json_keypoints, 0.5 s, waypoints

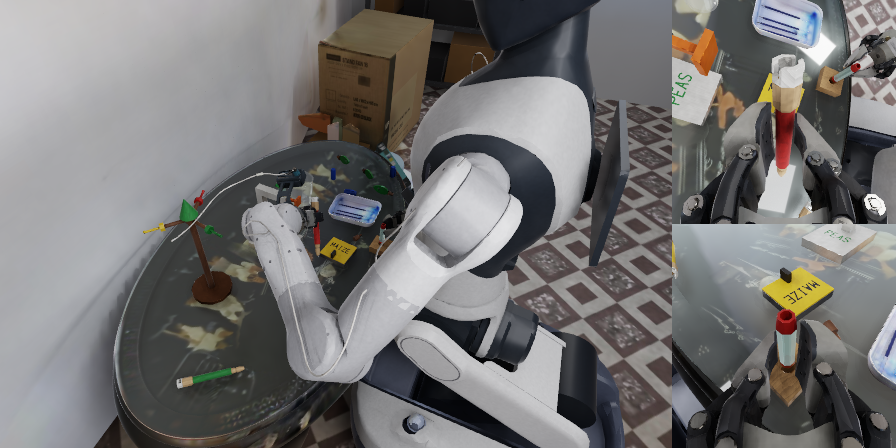R 240 -160 79, 69 69 -22, 70 -71 0, 14. L 379 10 215, 6 -81 -58, -92 -27 29, 15. Camera -47 700 958, 34 -64 -69, -89 -47 0
{"right": {"points": [157.2, -242.2, 105.3, 228.4, -147.7, 79.0, 252.6, -172.1, 79.1]}, "left": {"points": [372.6, 106.9, 284.8, 363.1, 4.9, 219.9, 395.6, 14.5, 209.7]}}

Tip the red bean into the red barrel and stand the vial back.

{"right": {"points": [156.6, -242.5, 97.2, 232.9, -153.2, 70.7, 247.0, -167.4, 70.8]}, "left": {"points": [372.6, 106.8, 284.9, 370.3, 6.9, 217.7, 388.7, 12.3, 212.0]}}
